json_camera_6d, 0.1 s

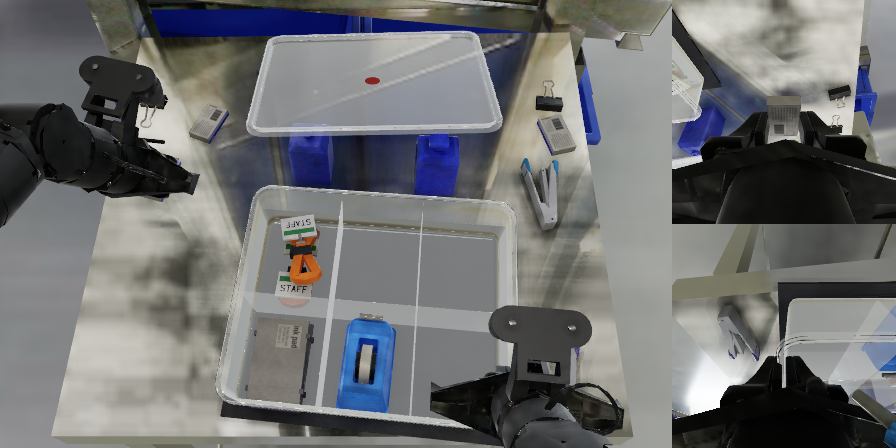R 171 149 639, 10 -9 99, -99 -8 9, 3. L -200 -54 733, 17 5 98, -95 -24 18, 29. Camera 705, -5 -49 -87
{"right": {"position": [0.171, 0.149, 0.639], "rotation": [-0.068, 0.993, 0.095, -0.993, -0.077, 0.092], "gripper": 0.003}, "left": {"position": [-0.200, -0.054, 0.733], "rotation": [-0.247, 0.969, -0.006, -0.954, -0.242, 0.178], "gripper": 0.029}}

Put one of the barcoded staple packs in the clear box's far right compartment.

{"right": {"position": [0.171, 0.149, 0.639], "rotation": [-0.069, 0.993, 0.095, -0.993, -0.078, 0.092], "gripper": 0.000}, "left": {"position": [-0.118, -0.038, 0.713], "rotation": [-0.511, 0.856, 0.085, -0.805, -0.510, 0.303], "gripper": 0.018}}
